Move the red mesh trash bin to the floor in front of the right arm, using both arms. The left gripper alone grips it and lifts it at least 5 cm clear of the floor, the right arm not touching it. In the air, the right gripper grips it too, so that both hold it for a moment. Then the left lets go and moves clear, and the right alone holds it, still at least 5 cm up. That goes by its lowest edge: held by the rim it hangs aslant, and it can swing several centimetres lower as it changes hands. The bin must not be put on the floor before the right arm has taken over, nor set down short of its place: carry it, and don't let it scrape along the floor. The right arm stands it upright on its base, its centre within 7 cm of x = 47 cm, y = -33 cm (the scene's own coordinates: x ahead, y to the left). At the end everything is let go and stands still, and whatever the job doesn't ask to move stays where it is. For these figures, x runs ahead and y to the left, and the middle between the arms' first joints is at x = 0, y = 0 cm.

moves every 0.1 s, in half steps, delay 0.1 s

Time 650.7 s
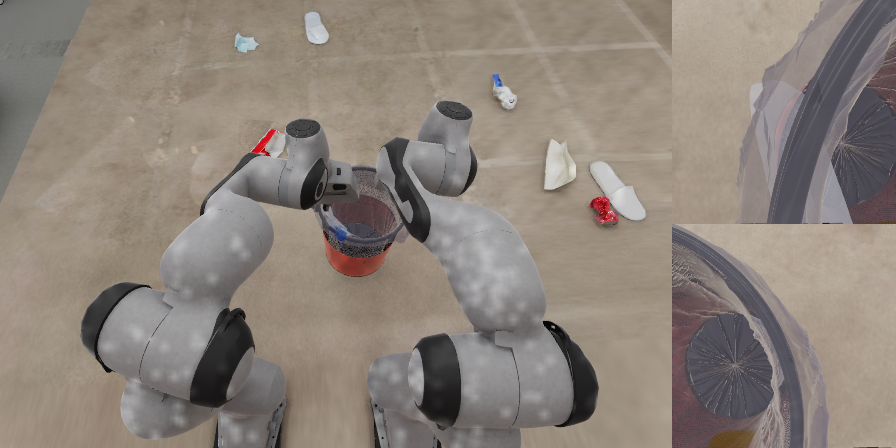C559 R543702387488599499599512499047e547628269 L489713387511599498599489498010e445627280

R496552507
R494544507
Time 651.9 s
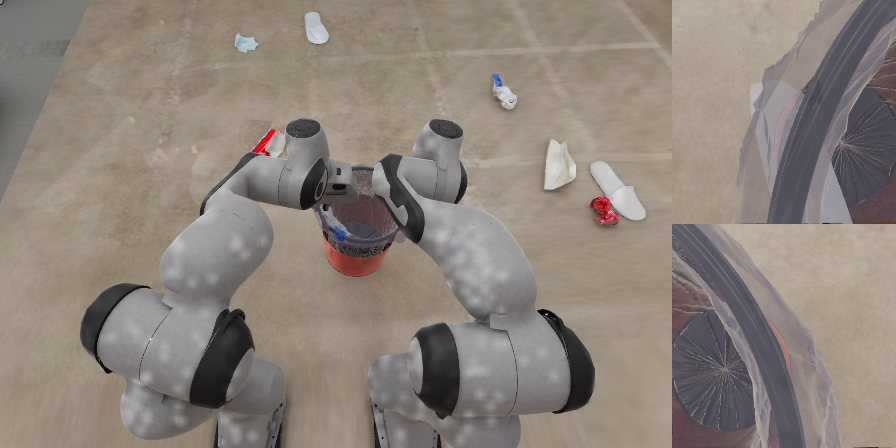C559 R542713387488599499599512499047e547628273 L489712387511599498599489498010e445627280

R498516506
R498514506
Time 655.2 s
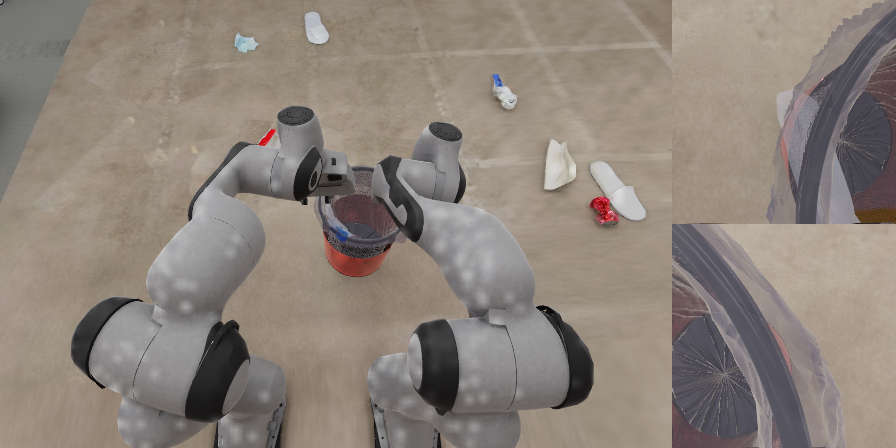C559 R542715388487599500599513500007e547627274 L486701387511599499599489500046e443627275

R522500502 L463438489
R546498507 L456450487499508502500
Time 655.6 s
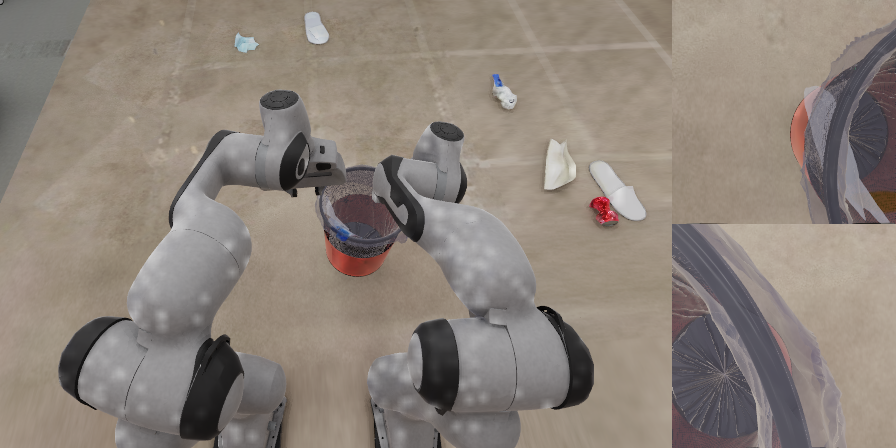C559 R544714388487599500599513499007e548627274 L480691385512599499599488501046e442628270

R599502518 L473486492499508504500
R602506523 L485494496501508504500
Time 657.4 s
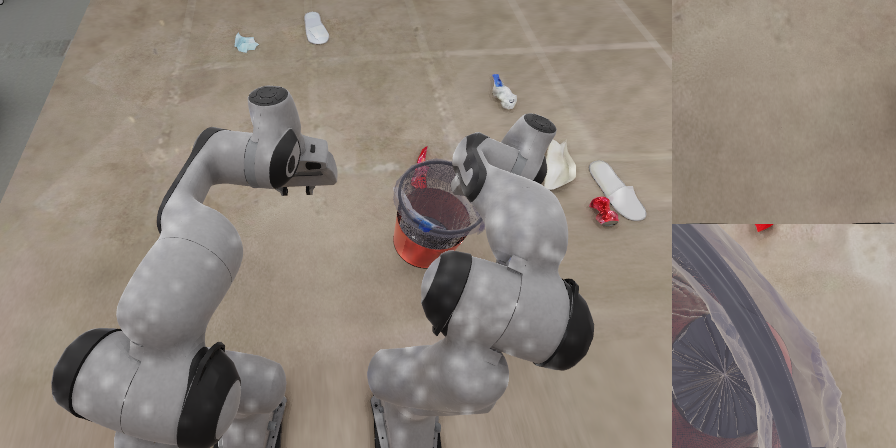C559 R596718396490600500600510498007e554628293 L476689383510599499599490497046e441629267

R542596520
R526584520
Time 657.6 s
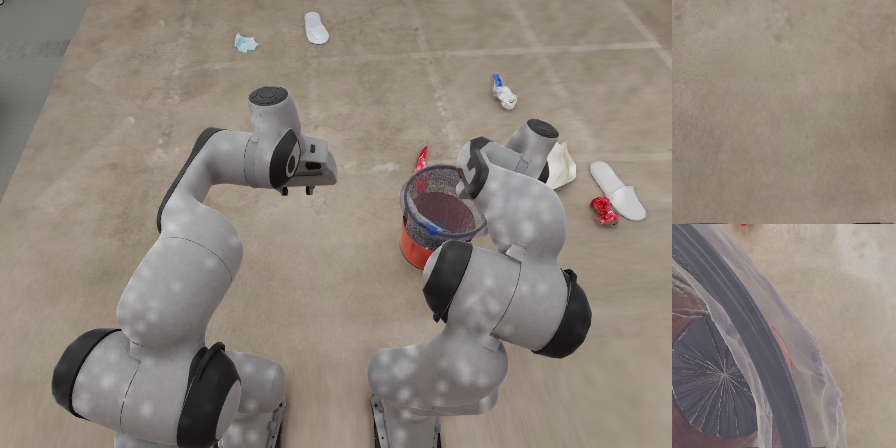C559 R600723396491600499600509498007e555629297 L476689383510599499599490497046e441629267

R516572515
R514560510
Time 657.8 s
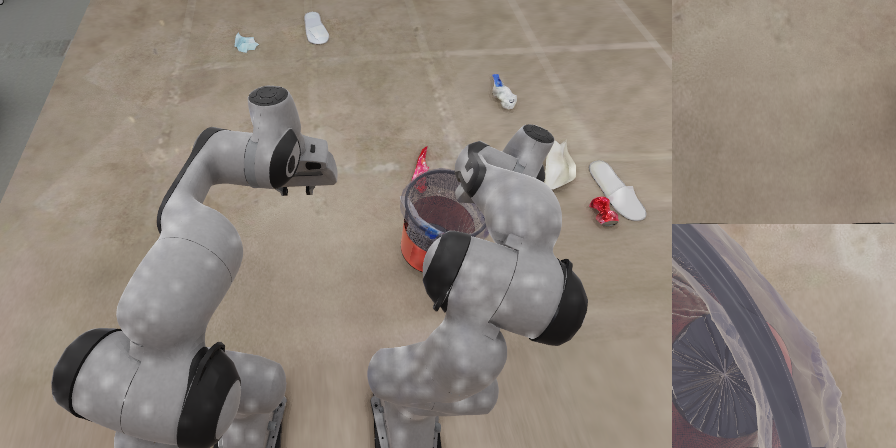C559 R602729398492600498600508499007e555630301 L476689383510599499599490497046e441629267

R511552505
R510546503
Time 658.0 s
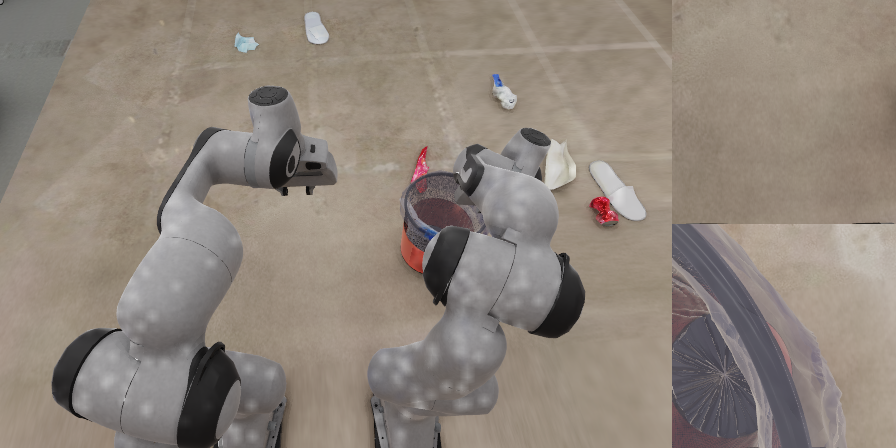C559 R602732398492600498600508499007e556631304 L476689383510599499599490497046e441629267

R510544501
R509542498
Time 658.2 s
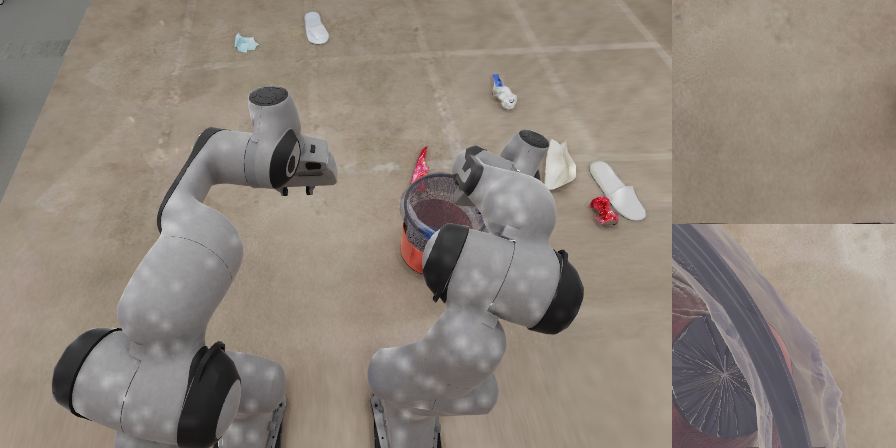C559 R602734399492600498600508499007e556631305 L476689383510599498599490497046e441628268

R509542498
R509542498
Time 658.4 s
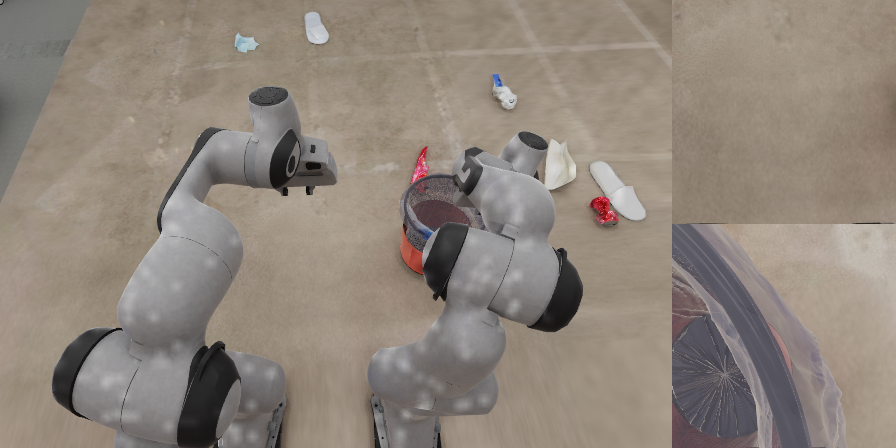C559 R602735399492600498600508499007e556631306 L476689383510599498599490497046e441628268

R509542498
R507538498
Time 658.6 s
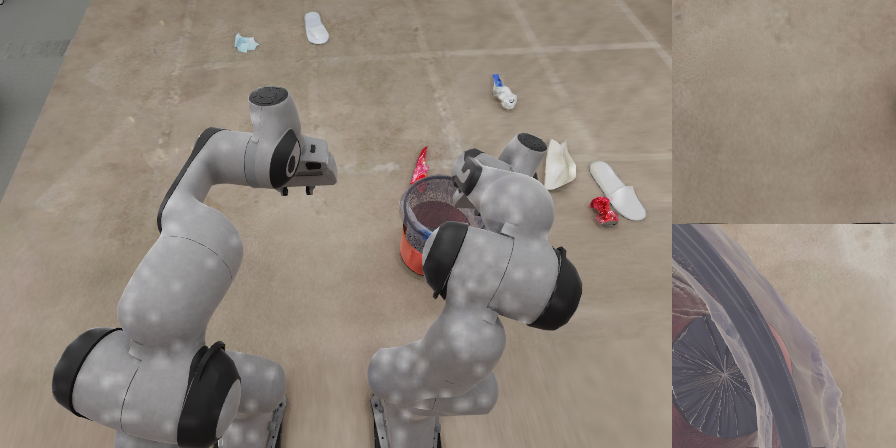C559 R602736399492600498600508499007e556631306 L476689383510599499599490497046e441628268

R507532498
R507526498
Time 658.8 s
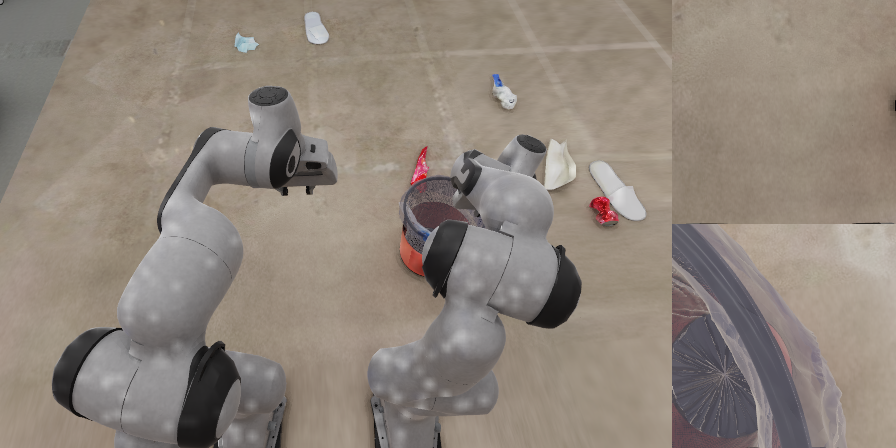C559 R602737399492600498600508499007e556632307 L476689383510599499599490498046e441628268

R507524498
R507522498
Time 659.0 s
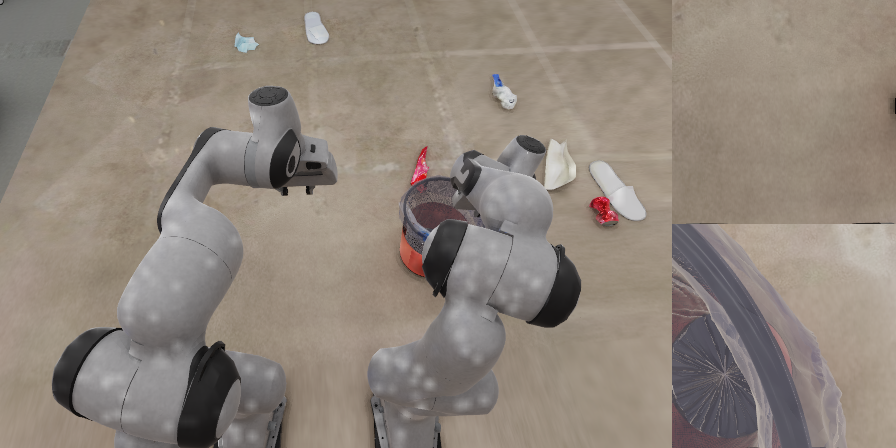C559 R602738399492600498600508499007e556632307 L476689384510599499599490498046e441628268

R507520498
R505516497
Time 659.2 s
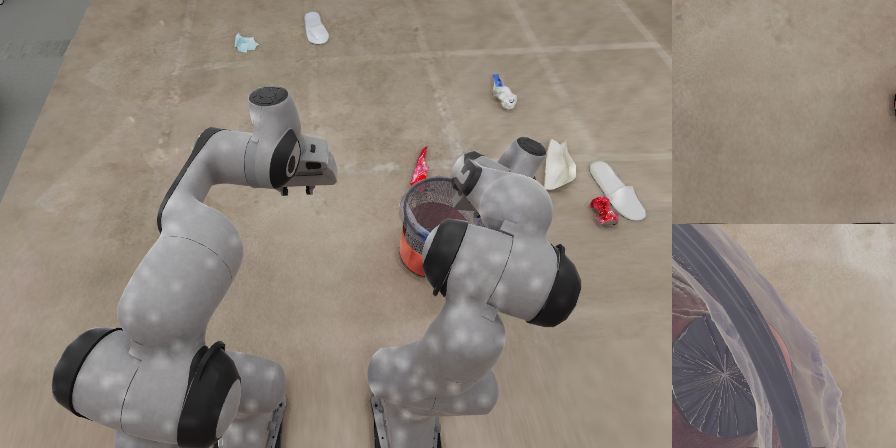C559 R603739399491600499600509499007e557632308 L476689384510599499599490498046e441628268

R502508499
hold
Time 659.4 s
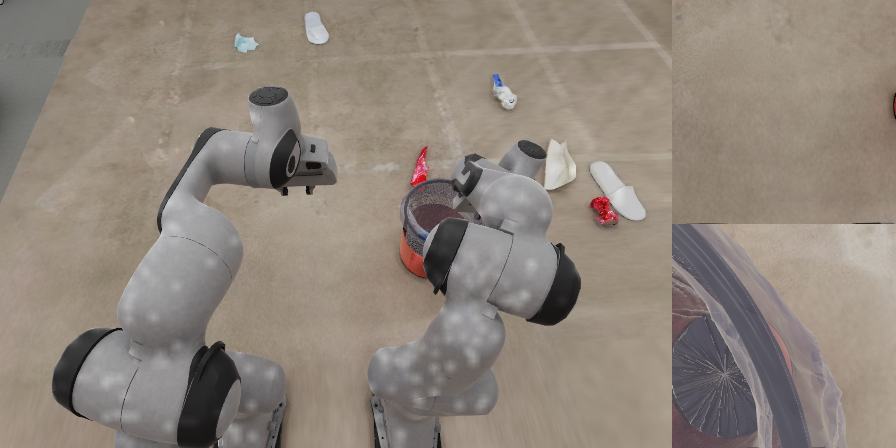C559 R603741398491600499600509499007e557632308 L476689384510599499599490498046e441628268

hold
R499496502
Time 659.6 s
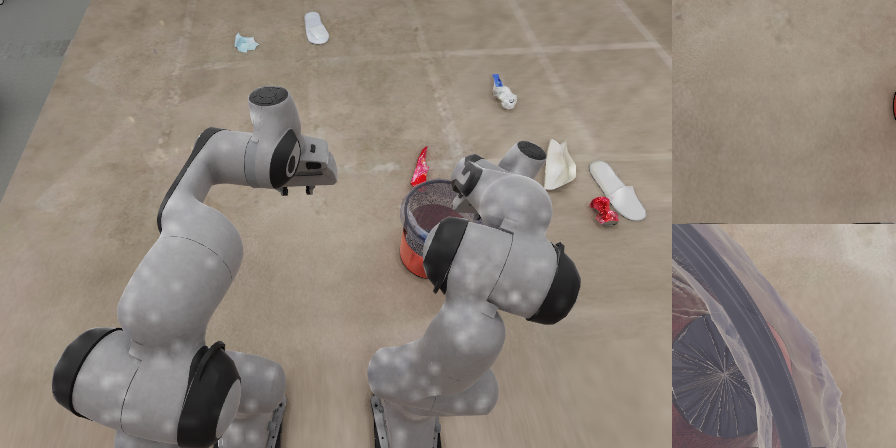C559 R603741398491600499600509499007e557632308 L476689384510599499599490498046e441628268

R499496502
R499496502
R499496502
R499496502
R499496502
R499496502
R499496502
R499496502502500499540
R499496502502500499540
R498494499500500500533
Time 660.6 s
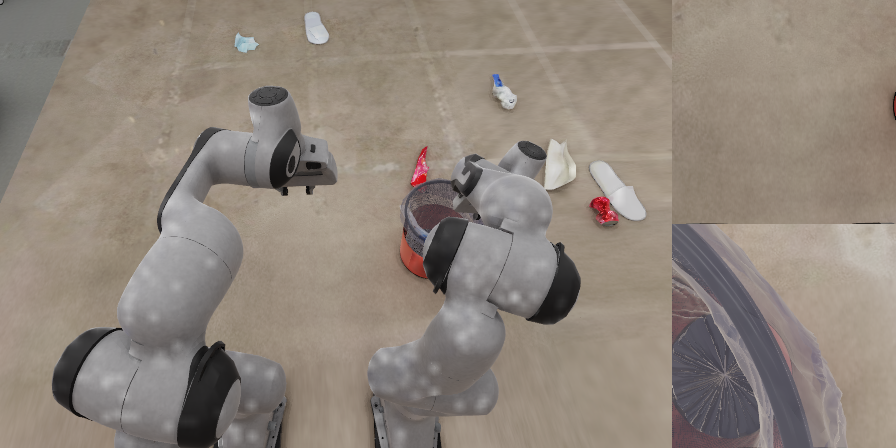C559 R603741399491600500600509499024e557632308 L476689384510599499599490498046e441628268

R497498497500500500512
R499484496
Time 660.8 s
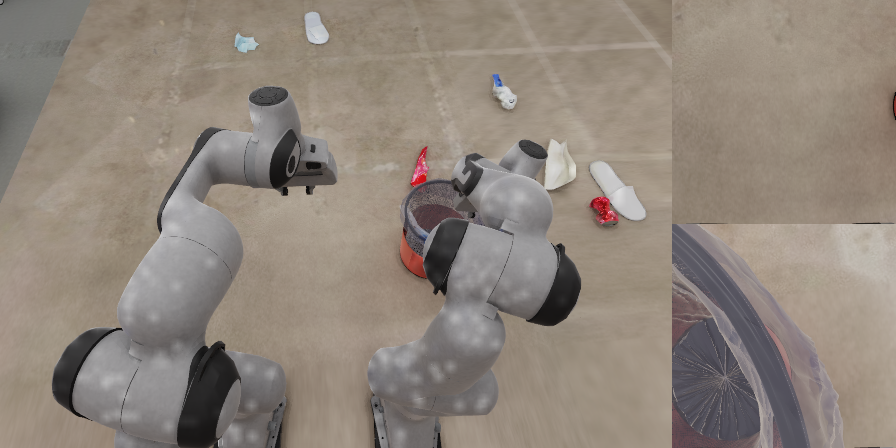C559 R604740399491600501600509499048e557632308 L476689384510599499599490498046e441628268

R500470494
R504440493
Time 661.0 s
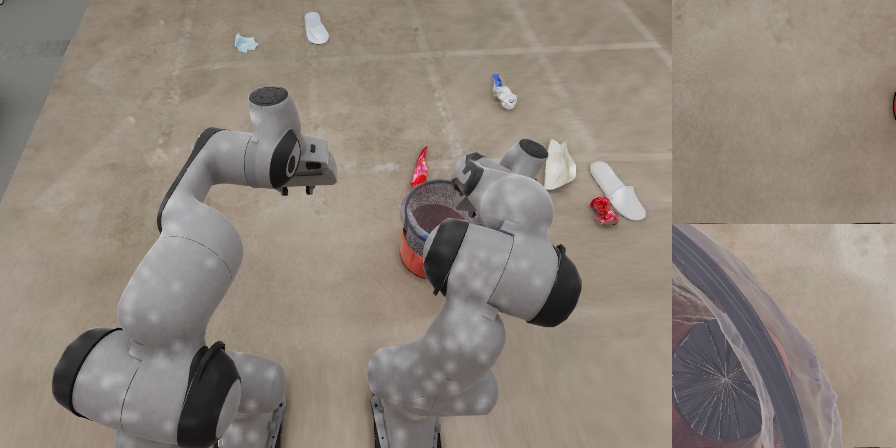C559 R604738399492600502600508499047e557632307 L476689384510599499599490498046e441628268

R508414488
R515400484
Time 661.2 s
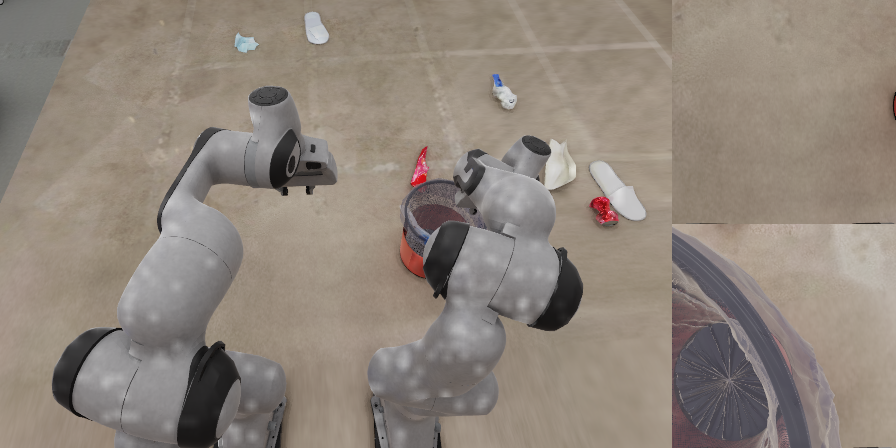C559 R604734400491600503600509500047e556631305 L476689384510599499599490498046e441628268

R521398477494500498500
R525420472493500496500
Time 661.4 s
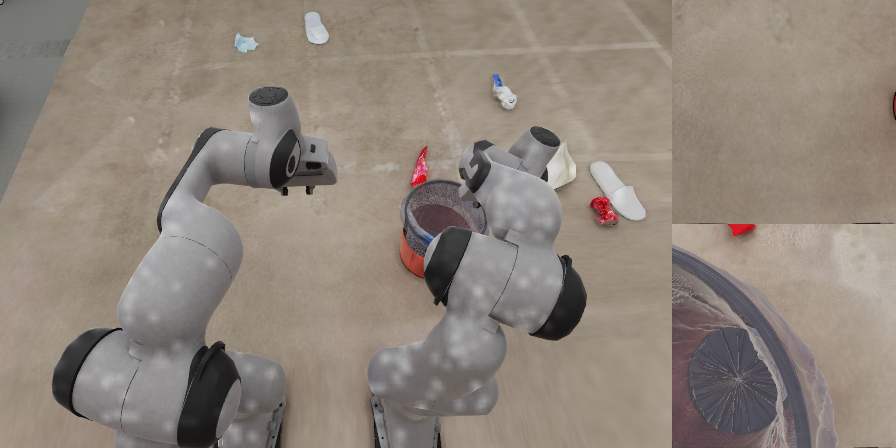C559 R604726400489599504599511500047e556630302 L476689384510599499599490498046e441628268

R525444470491502495500
R522474473489502495500
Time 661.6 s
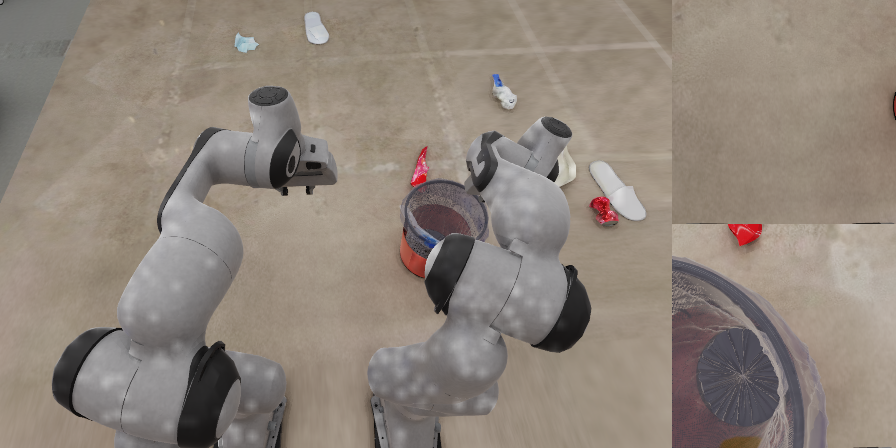C559 R605719399489599505599511500047e556629298 L476689384510599499599490498046e441628268

R516496480489502495500
R513510483489502495500
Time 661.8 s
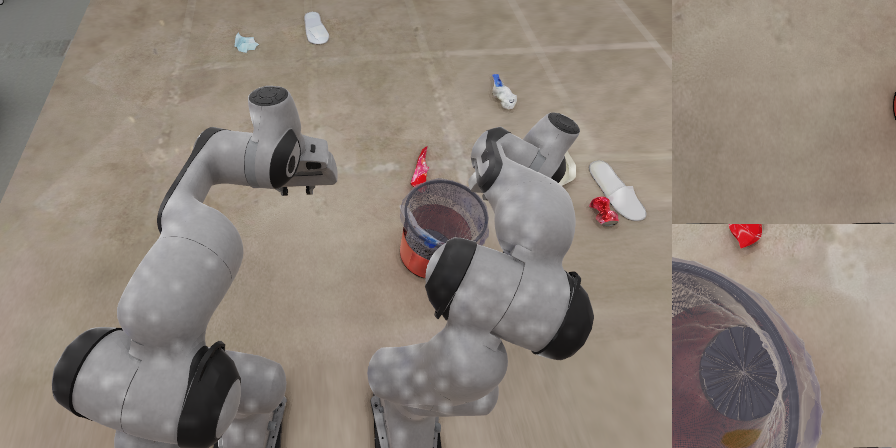C559 R606715398489599505599511500047e556629296 L476689384510599499599490498046e441628268

R510512486489502495500
R510512486490502493500
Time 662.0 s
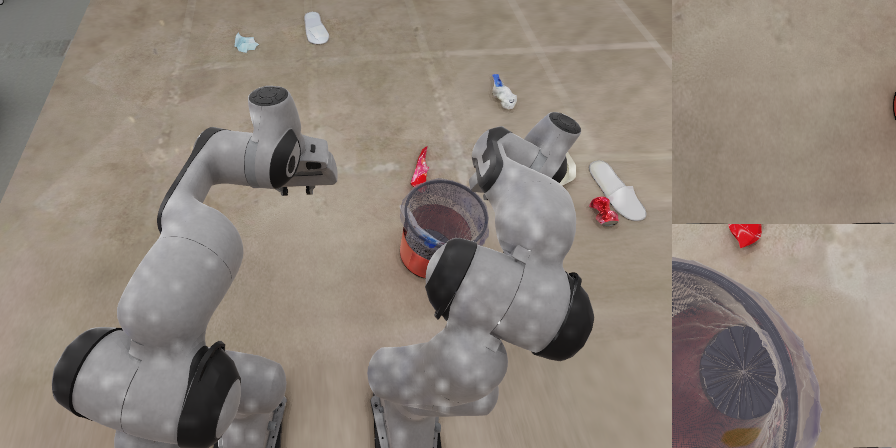C559 R606715398489599505599511500047e556629296 L476689384510599499599490498046e441628268

R512512487490502493500
R509512490491502495500
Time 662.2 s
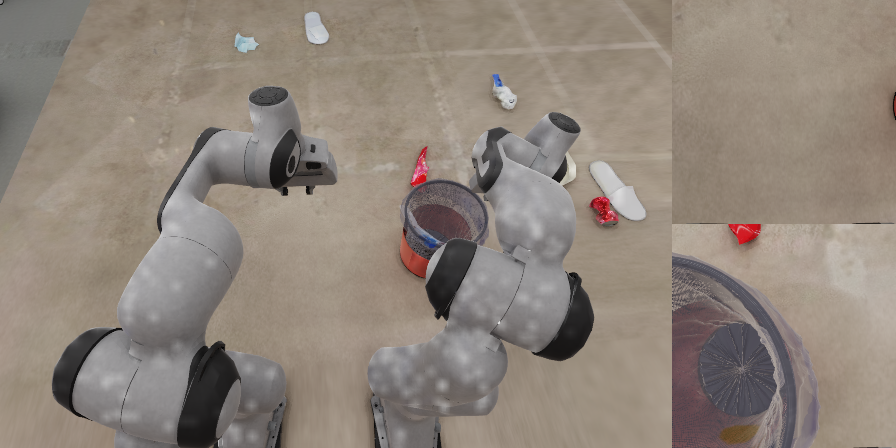C559 R607715397490599503599510501047e556629296 L476689384510599499599490498046e441628268

R506510493494504498500
R504510499
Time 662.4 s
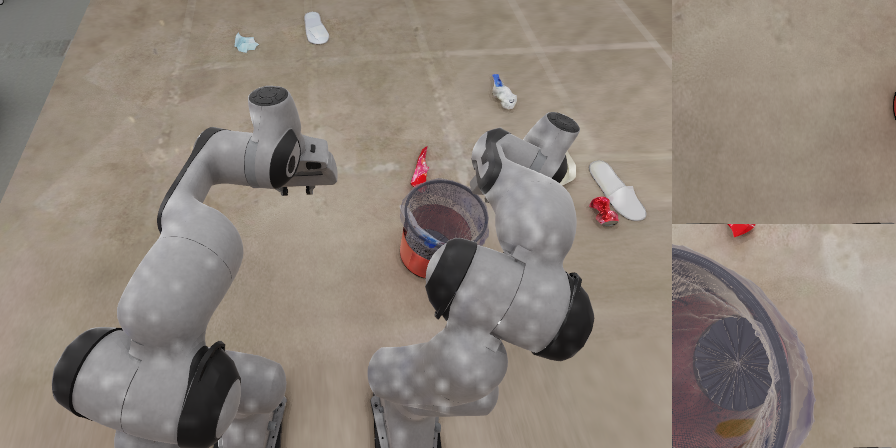C559 R607716396491600501600509500047e556629296 L476689384510599499599490498046e441628268

R503508503
R501504504
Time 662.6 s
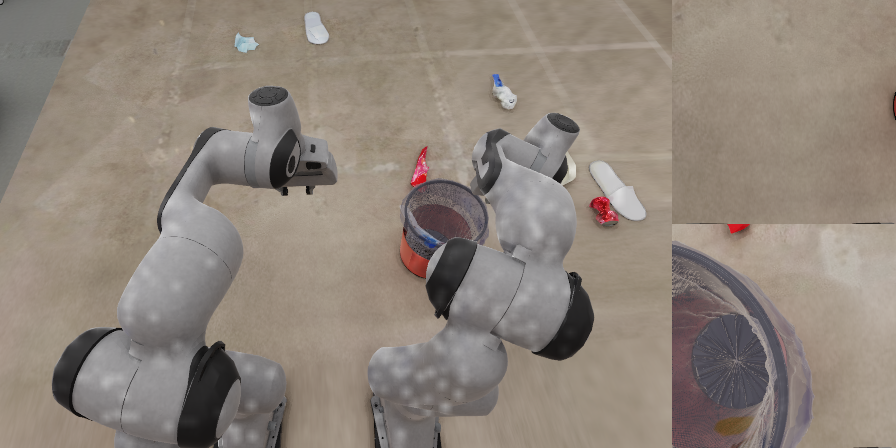C559 R608716396491600500600509499047e556629297 L476689384510599499599490498046e441628268

R501502504
R501498504
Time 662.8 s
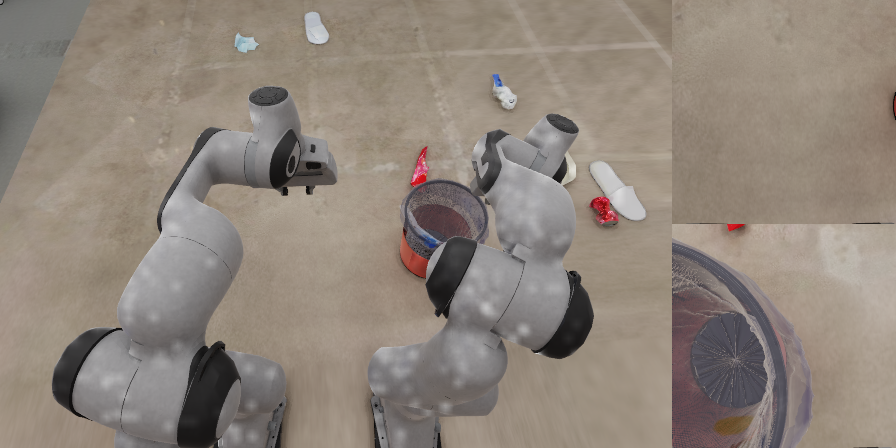C559 R608717395491600500600509499047e556629297 L476689384510599499599490498046e441628268

R501496504
R501496504
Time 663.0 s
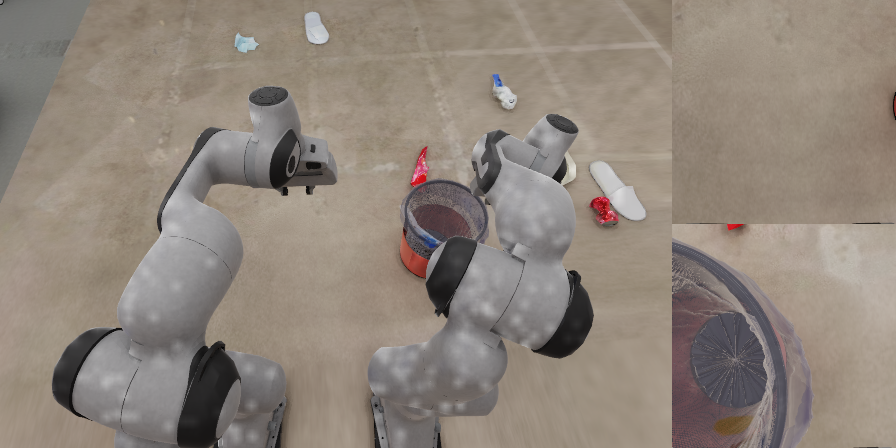C559 R608717396491600500600509499047e556629297 L476689384510599499599490498046e441628268

R499496504
hold
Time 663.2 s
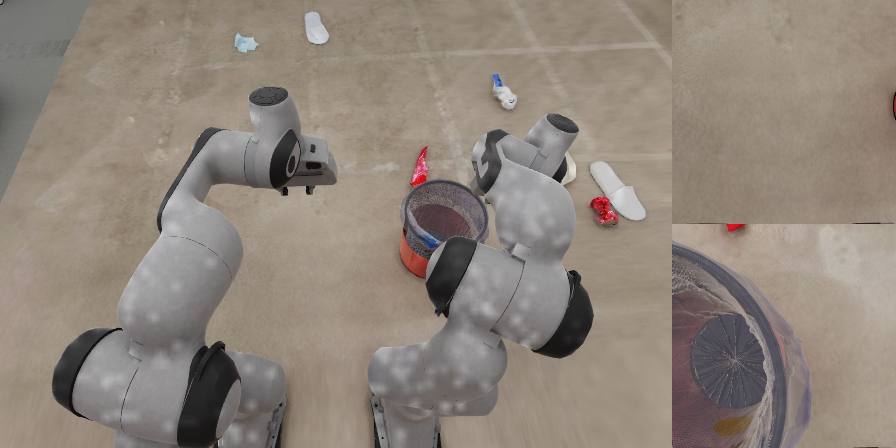C559 R608717396491600500600509499047e556629297 L476689384510599499599490498046e441628268

hold
hold
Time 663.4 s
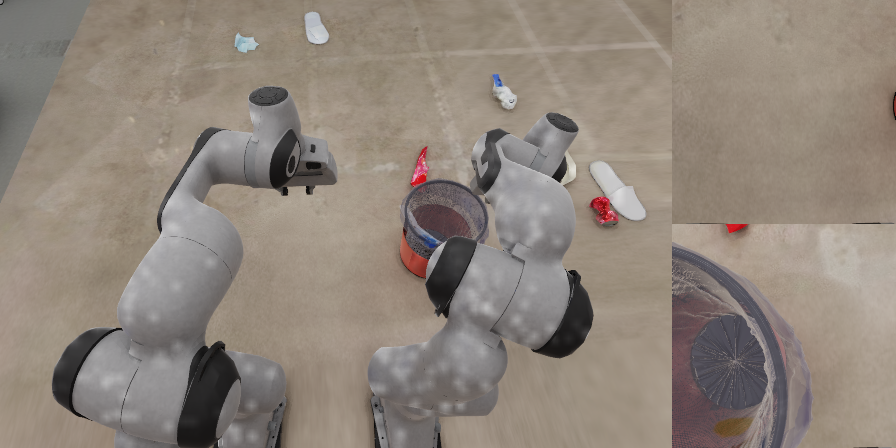C559 R607717396491600500600509499047e556629297 L476689384510599499599490498046e441628268

hold
hold
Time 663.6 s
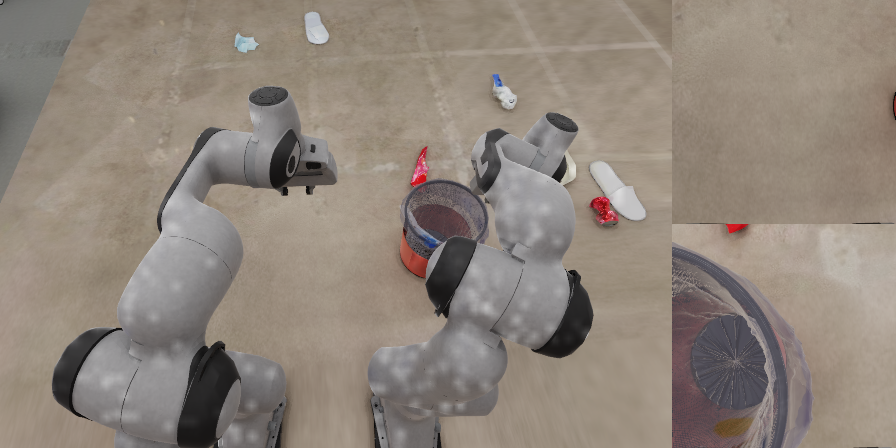C559 R607717396491600500600509499047e556629297 L476689384510599499599490498046e441628268

hold
hold
